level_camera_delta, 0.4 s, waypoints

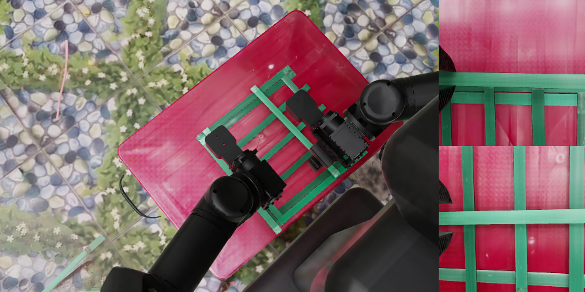R 237 1203 264, 3 100 2, 75 -3 67, 31. L 70 1180 175, 0 100 0, 78 0 63, 14. Camera 1230, 0 97 23, 100 0 0

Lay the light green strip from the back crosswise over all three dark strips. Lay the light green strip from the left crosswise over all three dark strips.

R523461527513500513501 L539505543500497500493
